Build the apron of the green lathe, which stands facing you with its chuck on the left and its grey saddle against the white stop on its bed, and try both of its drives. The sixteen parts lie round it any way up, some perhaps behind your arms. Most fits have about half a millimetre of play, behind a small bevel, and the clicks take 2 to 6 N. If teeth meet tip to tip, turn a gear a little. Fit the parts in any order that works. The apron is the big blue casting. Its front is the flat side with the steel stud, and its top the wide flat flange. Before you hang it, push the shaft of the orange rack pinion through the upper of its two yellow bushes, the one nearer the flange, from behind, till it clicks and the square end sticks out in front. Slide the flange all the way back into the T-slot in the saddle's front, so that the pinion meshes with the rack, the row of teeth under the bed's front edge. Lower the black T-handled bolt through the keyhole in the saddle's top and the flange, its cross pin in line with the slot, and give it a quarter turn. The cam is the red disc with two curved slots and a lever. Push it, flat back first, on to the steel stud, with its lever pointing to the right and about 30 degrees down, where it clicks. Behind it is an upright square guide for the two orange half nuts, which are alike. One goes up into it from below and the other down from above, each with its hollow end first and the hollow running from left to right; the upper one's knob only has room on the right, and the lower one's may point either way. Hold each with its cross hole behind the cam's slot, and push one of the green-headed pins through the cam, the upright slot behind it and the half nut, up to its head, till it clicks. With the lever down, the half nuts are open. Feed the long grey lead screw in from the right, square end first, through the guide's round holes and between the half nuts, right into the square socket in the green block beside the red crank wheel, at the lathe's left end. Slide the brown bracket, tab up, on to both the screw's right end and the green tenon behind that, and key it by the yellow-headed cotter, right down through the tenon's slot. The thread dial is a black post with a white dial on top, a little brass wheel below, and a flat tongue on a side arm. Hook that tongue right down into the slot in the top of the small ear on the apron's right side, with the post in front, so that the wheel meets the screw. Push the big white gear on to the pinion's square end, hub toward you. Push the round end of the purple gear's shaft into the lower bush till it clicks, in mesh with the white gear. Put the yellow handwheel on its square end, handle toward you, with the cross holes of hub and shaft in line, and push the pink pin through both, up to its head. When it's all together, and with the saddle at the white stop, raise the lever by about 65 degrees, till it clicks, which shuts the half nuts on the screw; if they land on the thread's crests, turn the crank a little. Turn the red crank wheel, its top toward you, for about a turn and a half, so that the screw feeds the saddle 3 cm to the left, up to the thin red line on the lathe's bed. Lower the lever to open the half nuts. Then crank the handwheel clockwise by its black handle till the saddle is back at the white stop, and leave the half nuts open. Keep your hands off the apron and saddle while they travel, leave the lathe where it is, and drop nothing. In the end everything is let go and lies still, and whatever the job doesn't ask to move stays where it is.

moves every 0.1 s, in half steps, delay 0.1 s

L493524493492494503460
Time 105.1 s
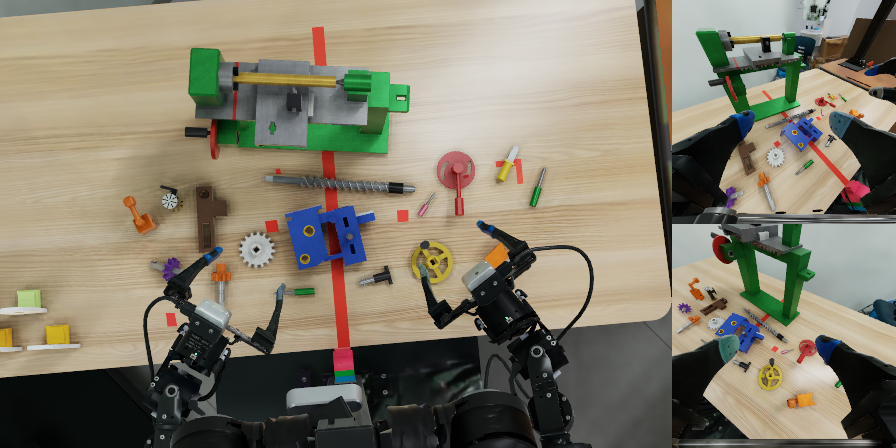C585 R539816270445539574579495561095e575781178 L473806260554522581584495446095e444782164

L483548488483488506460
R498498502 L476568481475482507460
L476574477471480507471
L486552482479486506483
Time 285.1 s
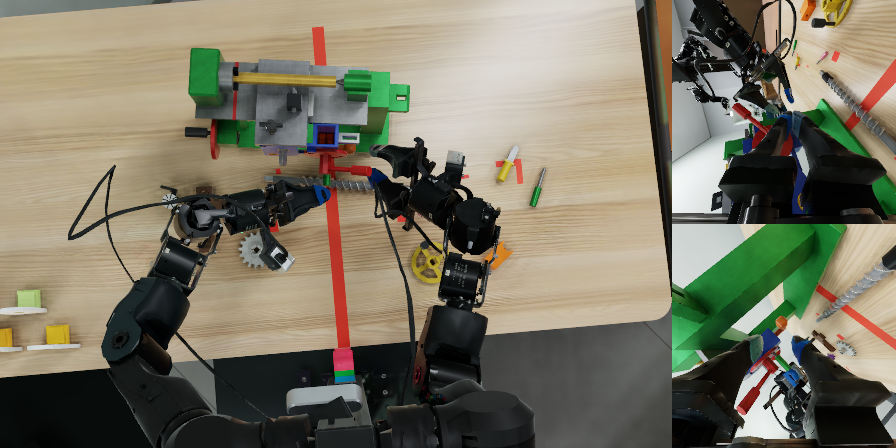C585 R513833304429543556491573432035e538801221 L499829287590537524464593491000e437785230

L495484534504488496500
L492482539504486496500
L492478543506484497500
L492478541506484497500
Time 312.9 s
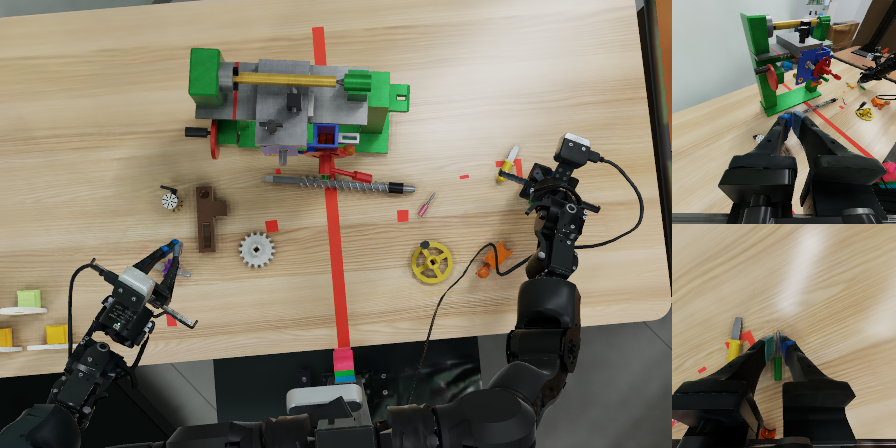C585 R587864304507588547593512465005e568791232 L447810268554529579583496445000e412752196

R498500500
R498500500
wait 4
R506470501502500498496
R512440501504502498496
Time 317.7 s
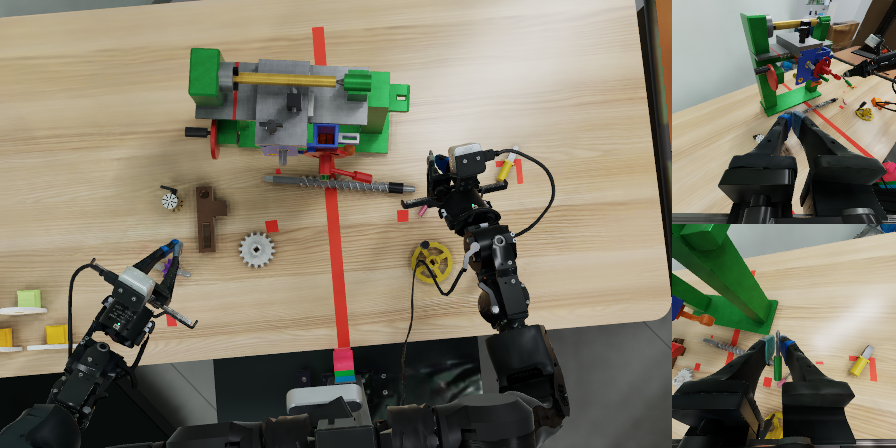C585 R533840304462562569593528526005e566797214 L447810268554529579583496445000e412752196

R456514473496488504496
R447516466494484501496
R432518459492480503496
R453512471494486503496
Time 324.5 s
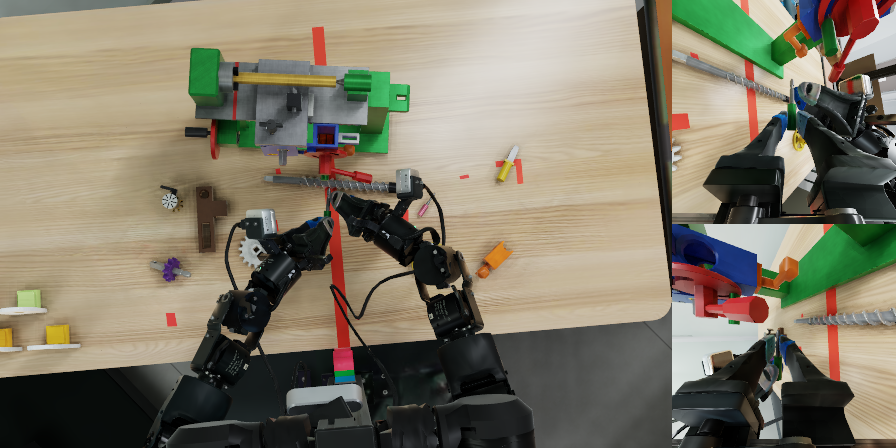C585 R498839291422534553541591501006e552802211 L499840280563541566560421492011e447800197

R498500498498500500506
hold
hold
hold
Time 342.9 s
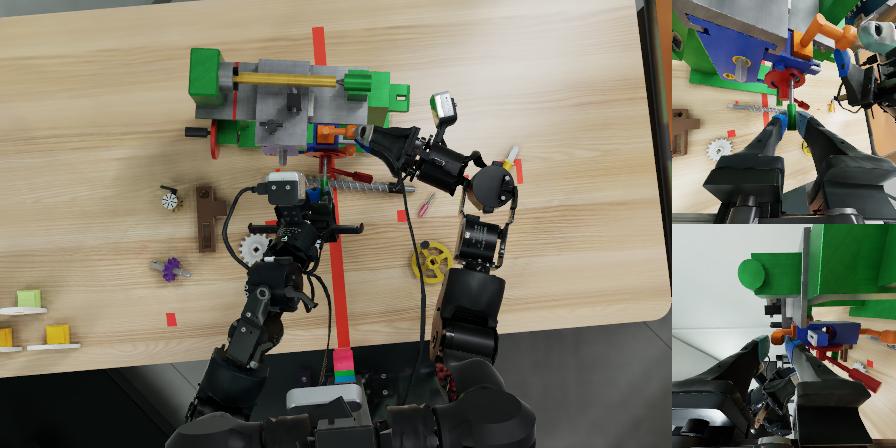C585 R506802309407497537496600498018e543797233 L498815288535567565590457495011e461803207

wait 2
L500498502
hold
L499498506
L499498510
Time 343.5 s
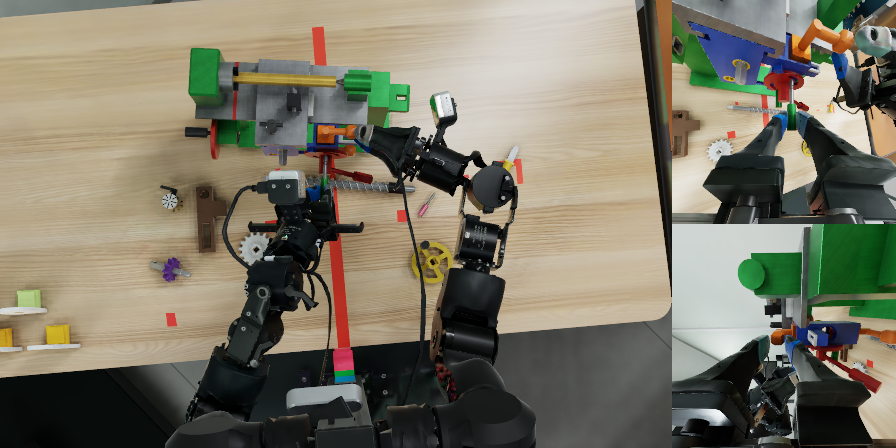C585 R506802309407497537496600498018e543797233 L498815289535567566590458495011e461803208

L499498512
L501498510
L501500508
L501500510
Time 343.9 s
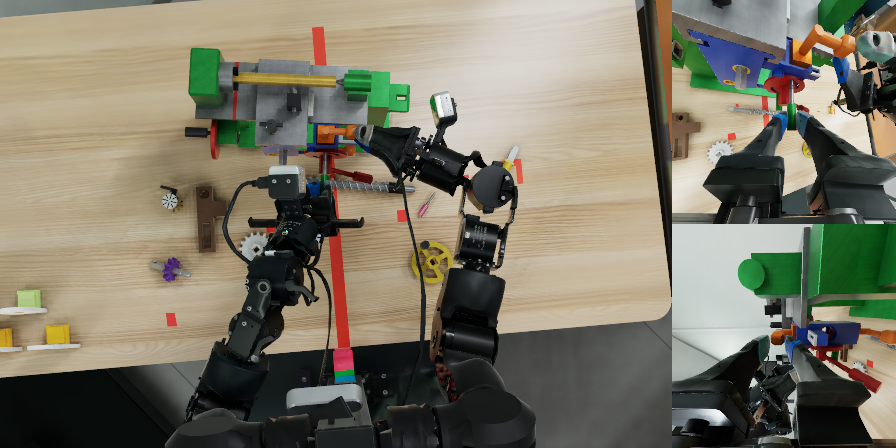C585 R506802309407497537496600498018e543797233 L498815290535567565591458495011e461803209

L501498510
L501498510
L499498512
L501498512
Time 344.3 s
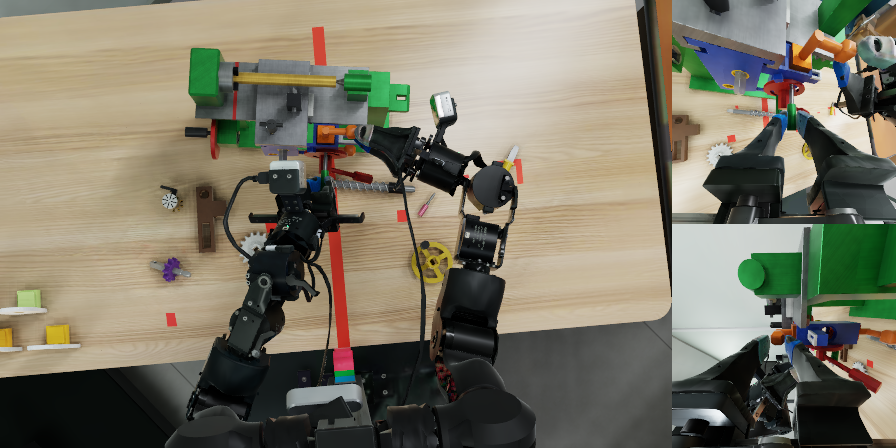C585 R506802309407497537496600498018e543797233 L498815292535567565591458495011e461802211

L501498510
L500500500
L500500500
hold
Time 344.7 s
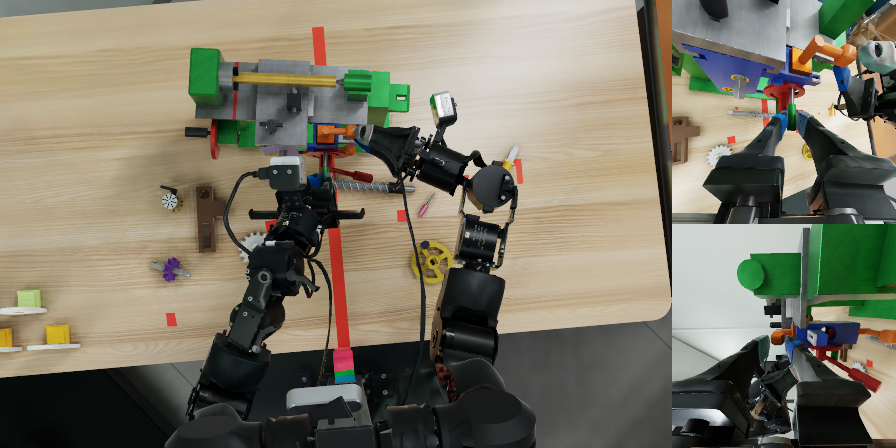C585 R506802309407497537496600498018e543797233 L498815293535568565591458495011e461802212

hold
R500500500500500502519
R502500500500500500519
R500500500500500500515
R488498495
R488498495
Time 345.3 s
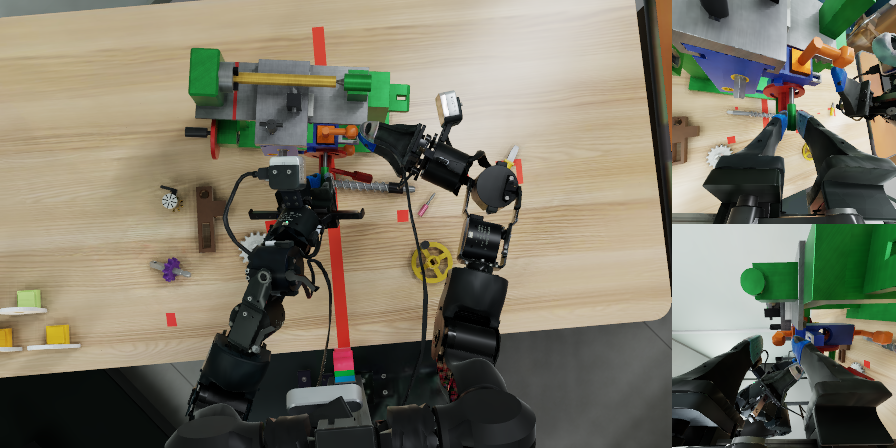C585 R507802309408498539497600498035e544797233 L498815293535568565591458495011e461802212

R492500495
R494500495
R509500491
R522498486
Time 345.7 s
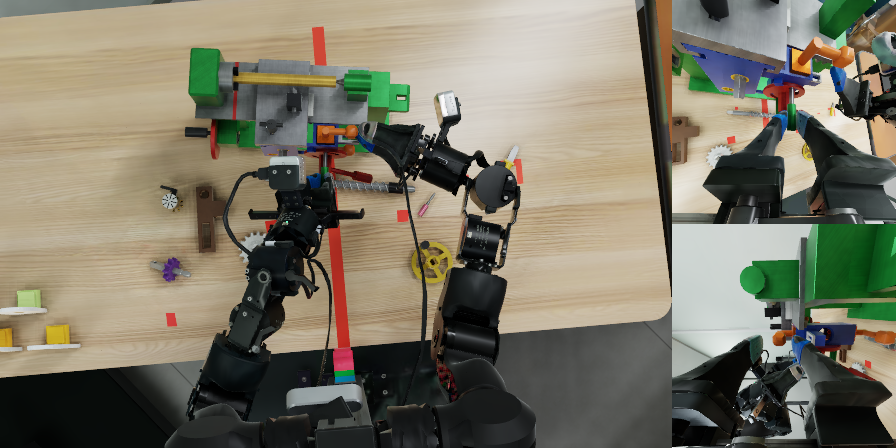C585 R507801309407497538496600498035e544797233 L498815293535568565591458495011e461802212

R528502487
R523504494
R519502496
R519502494
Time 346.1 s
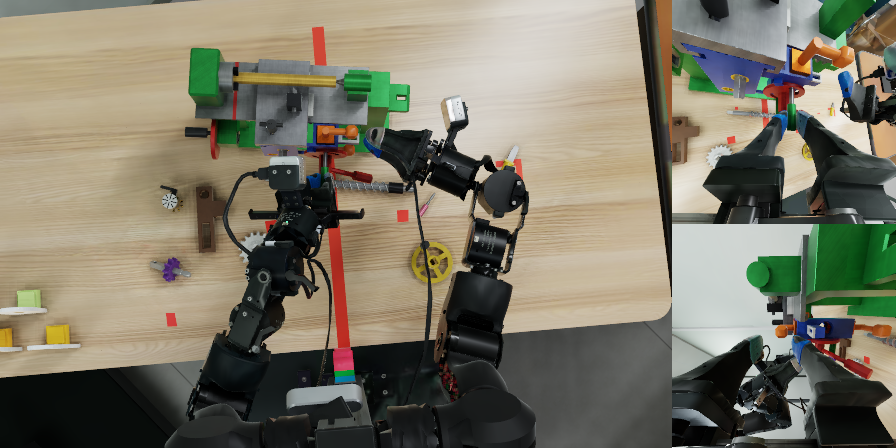C585 R510801307407496537496600498035e545797232 L498815293535568565591458495011e461802212

R523504494
R521504494e498500498
R521502494e498500500
R517500496
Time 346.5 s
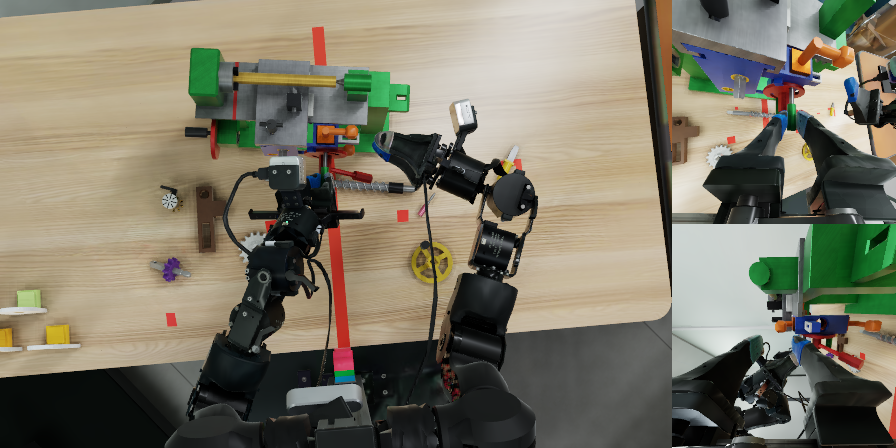C585 R513802306407497537496600498035e546798231 L498815293535568565591458495011e461802212

R508500497
R506502499
R504502498
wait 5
L500498500502500500490
L498498500504500500490
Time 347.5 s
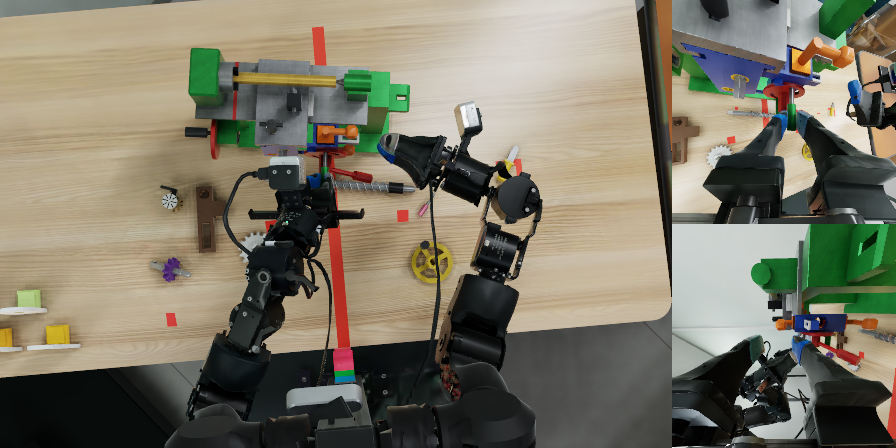C585 R514802305407497538496600498035e545798231 L498815293535567565591458495011e461802212

L499496506
L501496512
L501496512
L501494514
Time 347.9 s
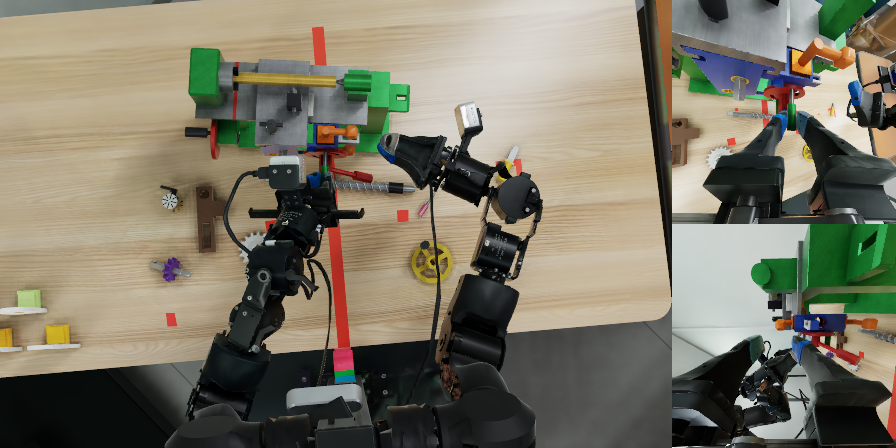C585 R514802305407497538496600498035e546798231 L498815294535567565591458494011e462802212

L501496514
L500496516
L500496518
L500496518e490496515
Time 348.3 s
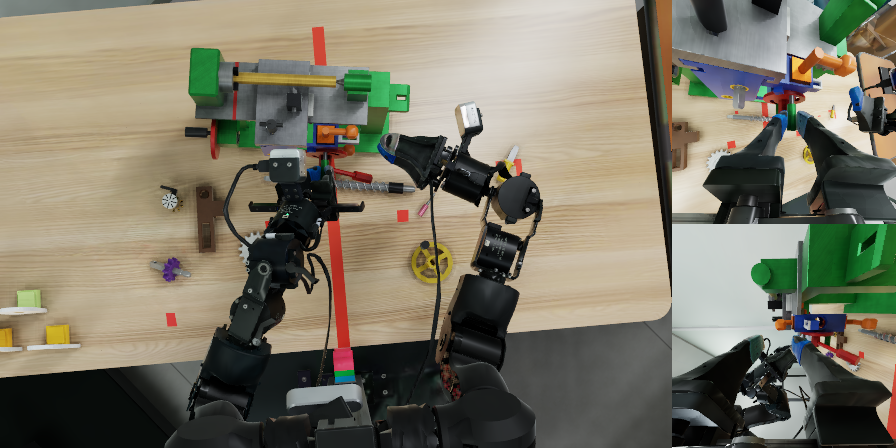C585 R514802305407497538496600498035e546798231 L498815296535567565591458494011e462802214

L500496518e490494515
L496494516506498503490
L493492513506496503490
L491490511508496503490
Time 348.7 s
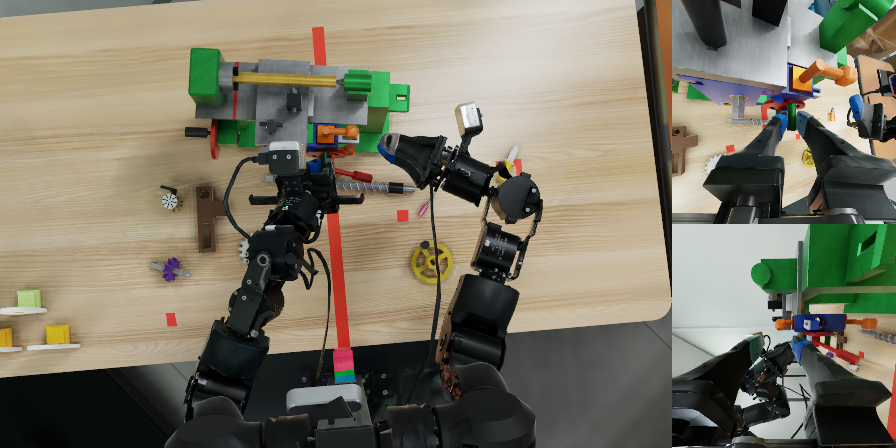C585 R514802305407497538496600498035e546798231 L498815298535567566590457495011e461801216

L490486515508496503490
L491488513508496503490
L493488513508496503490
L493488511508496501490
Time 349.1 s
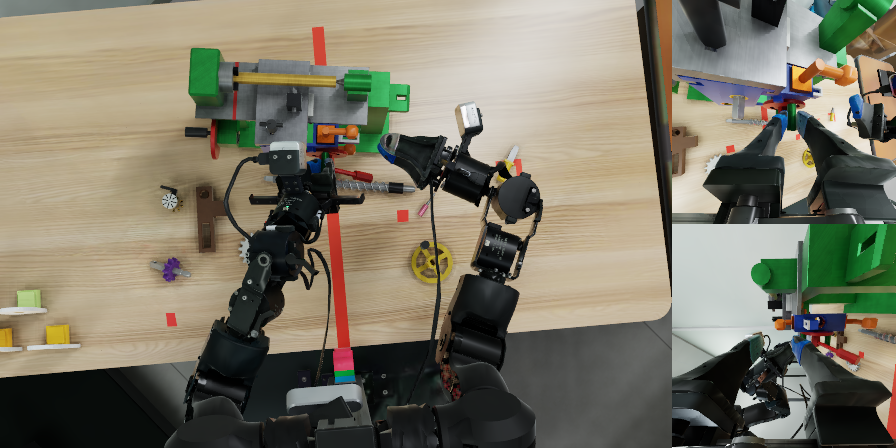C585 R514802305407497538496600498035e546798231 L498815298535567566590458494011e461801216

L493488511508496501490
L493488511506496503490
L493488511506498503490
L493488511506498503490
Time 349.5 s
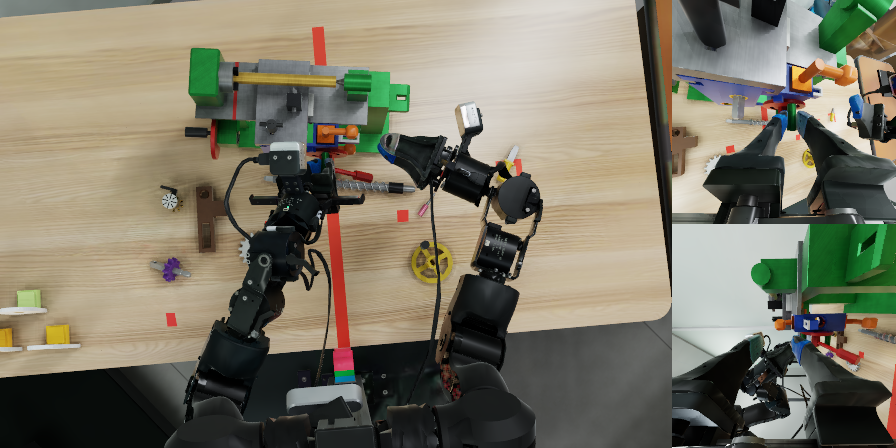C585 R514802305407497538496600498035e546798231 L498815298535567566591458494011e461801216

L493488511506498501490
L493488511506498501490
R500506500507494491490 L493488511506498501518
R500512500514490483490 L493488511506496501518
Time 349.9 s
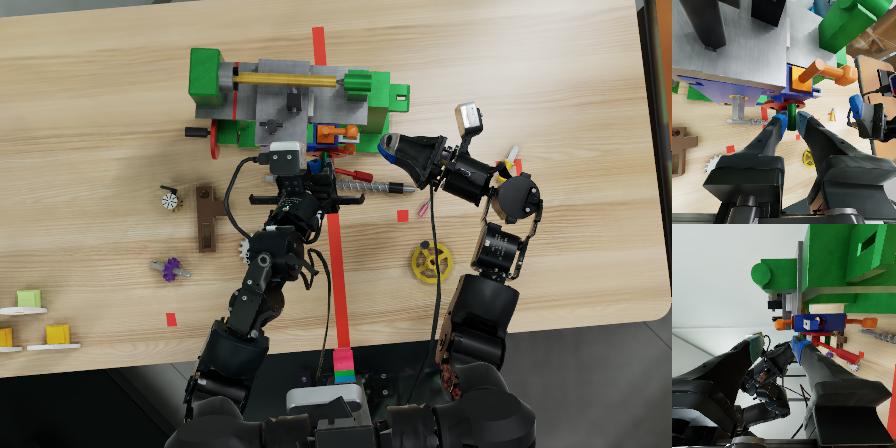C585 R515802305407498537498600500032e546797232 L498815299535566567591458494014e460801216

R502520502519488476493 L485474486504498502514
R500520500523486472500 L478470458
R500520500521486472500 L463478446506506503500
R500518500519486476500 L452500443510512503500
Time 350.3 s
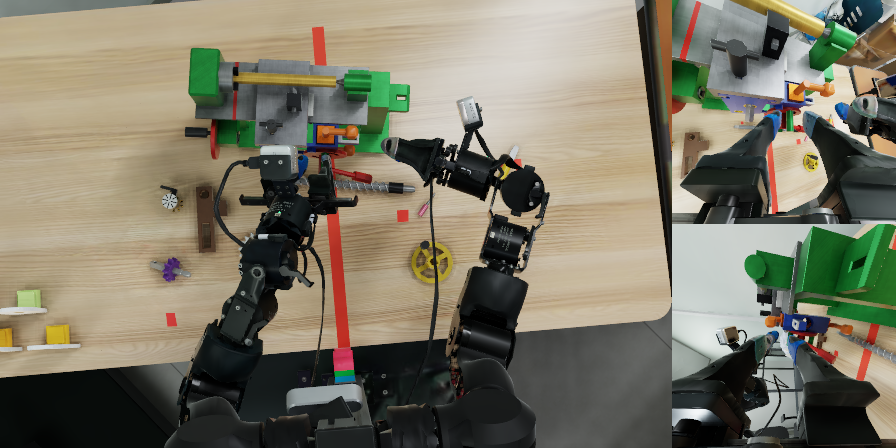C585 R515806305405510529515598515025e549796234 L493806296534560572591460490028e457801213

R500514500514488481500 L453514451508512505500
R502514500514490481500 L452516455509512507500
R500516500516490478500 L446516454513516507500
R500516500514490479500 L446522456509512507500
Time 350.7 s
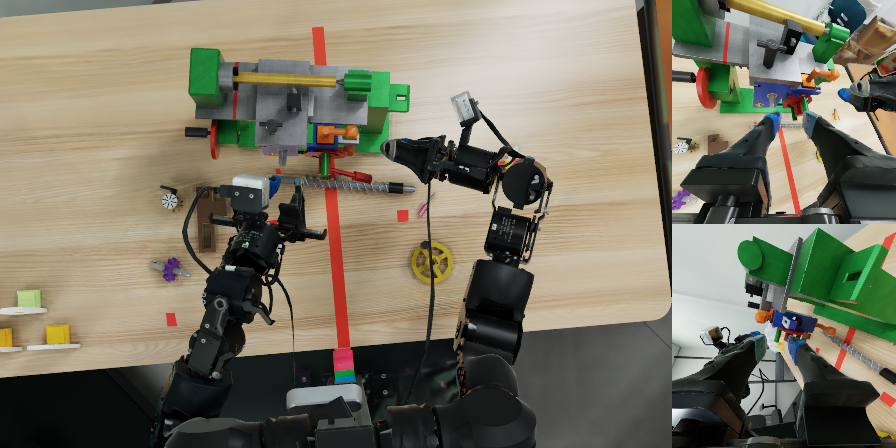C585 R515809304405521524527592527025e552794236 L482806289538552577592467477028e447799200

R500514500514490481500e524492504 L446522456509512507500
R502514500516488480500e528492505 L444520454511516507500
R502518498514488479500 L444524458509512507500
R500516500516490480500 L444526458509512507500
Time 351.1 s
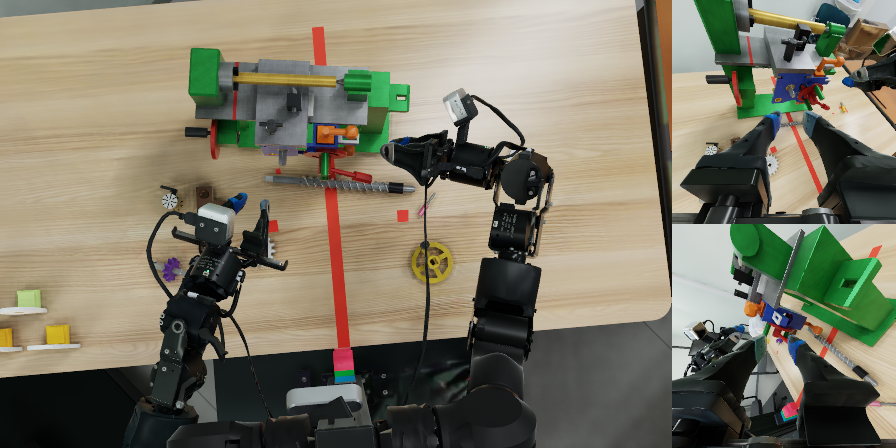C585 R516811304407530520536586537025e555793237 L473806283542544580591474466028e440795189

R502514500518490480500 L440528454509514507500
R502512500516490482500 L442528458507512509500
R502512502516490480500e526490503 L442528458507512507500
R502512502518488478500e532488501 L436524457511514507500
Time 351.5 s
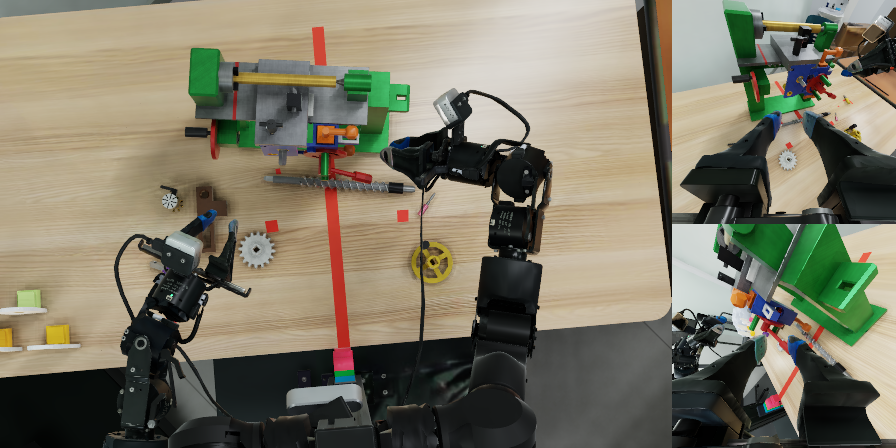C585 R516814304410540518544576548025e556793237 L463806277548535580588484455028e435787179

R502514498516488480500 L438528461507510509500
R500514498518488478500 L442526462507508509500
R502518500521486474500 L442524460511512507500e471458489
R502520500523484472500e526488501 L457524471504506504500e464456496
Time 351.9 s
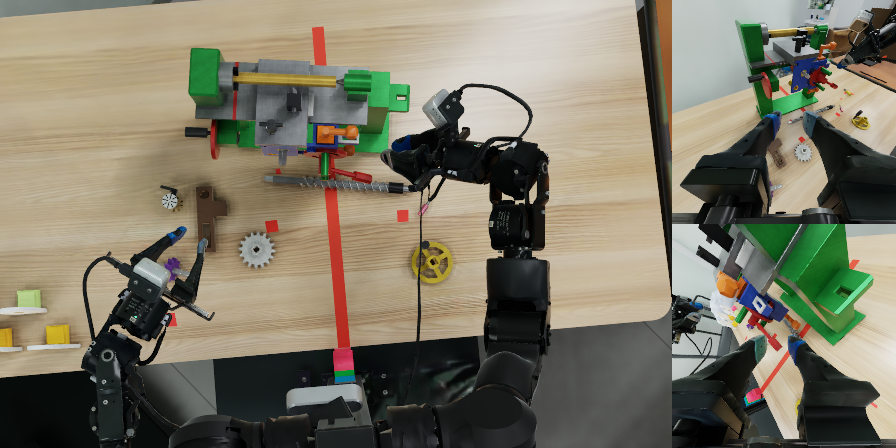C585 R517818304417554517551560562025e561791237 L450807270555524580583497444028e432782175

R502522498523484470500e530488499 L482526482492500503500
R507526495525482468500 L501520488490500501500
R503528492525480472500 L503516490492500499500e479474504
R507538489523480474500 L501514494e473468507
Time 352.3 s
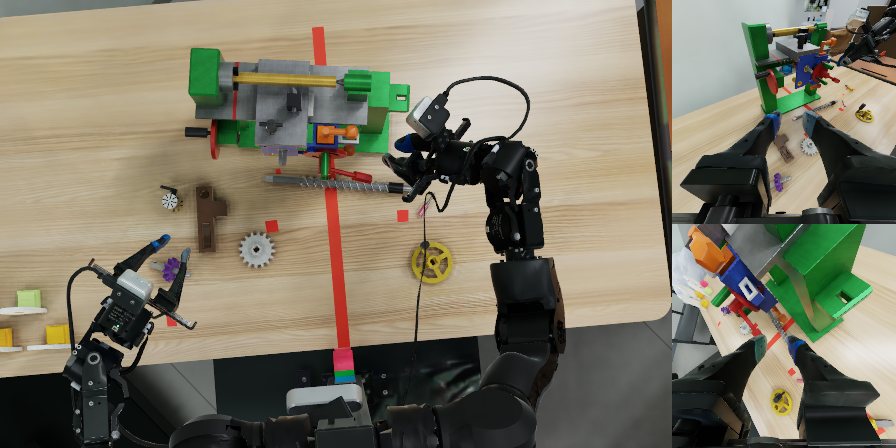C585 R518822304428566519554536576025e566789237 L447808269554525580583498444028e428777175

R512550481521478474500 L503518490492500501500
R521564474519474472500 L501512494
R521566474521474474500 L498504498e479474510
R523570474521474474500 Le474468515
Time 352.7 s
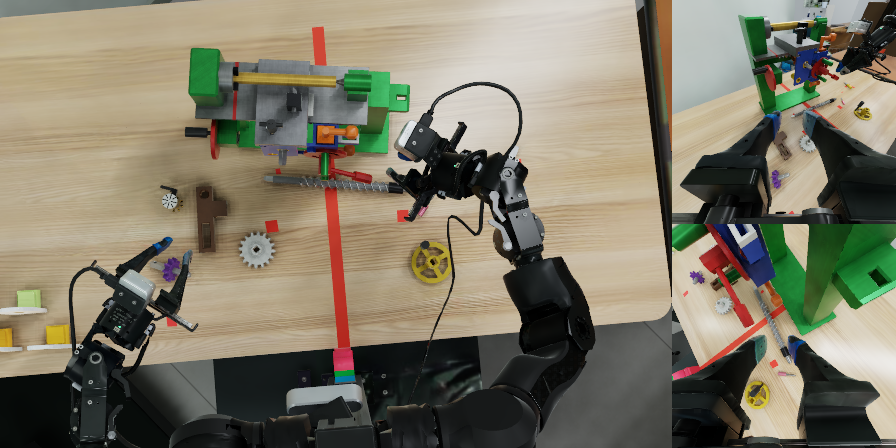C585 R520832300436574520547518587025e572785236 L448810268554528579583497444028e425774176

R519566474519476476500 L502504498
R514546479508484483500
R512536485507488489500
R513538487511488489500e509486507 Le482476514
